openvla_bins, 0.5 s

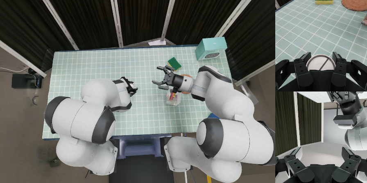R 106 -101 917, -94 -32 9, -33 90 -28, 85. L -28 -40 1120, 58 -19 79, 56 80 -22, 48. Camera 1127, 0 -30 -95

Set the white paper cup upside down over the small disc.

128 128 128 128 128 128 255 128 128 128 128 128 128 144
